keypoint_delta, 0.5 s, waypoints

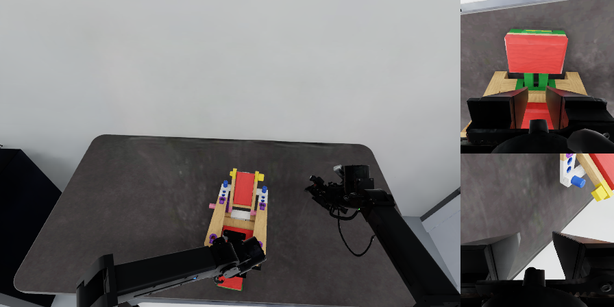R 277 689 426, -41 74 53, -70 -63 33, 41. L 17 797 235, 6 95 30, -99 1 16, 21. Camera 886, 1 75 66, 100 -2 0

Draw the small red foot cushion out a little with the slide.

R500500500504503498498497501 L503511502500499502491500503
